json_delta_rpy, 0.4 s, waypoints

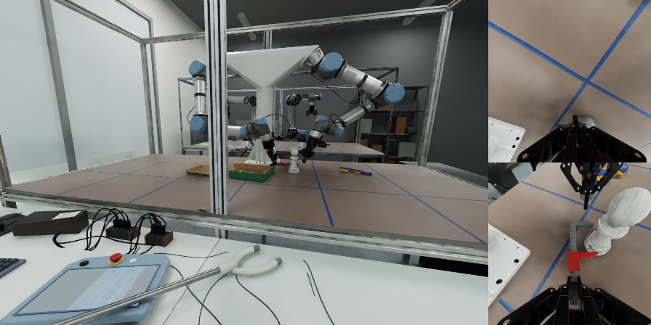R 274 127 57, -18 32 -93, 88 48 -1, 16. L 207 323 65, 19 -33 -92, 87 48 0, 0. Camera 1688 256 341, -95 -23 -20, -24 97 0

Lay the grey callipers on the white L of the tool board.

{"right": {"position": {"x": -14.6, "y": -6.1, "z": 6.2}, "rotation": {"roll": 0.1, "pitch": 0.1, "yaw": 0.0}, "grip": 0.00}, "left": {"rotation": {"roll": 0.0, "pitch": 0.0, "yaw": 0.1}}}
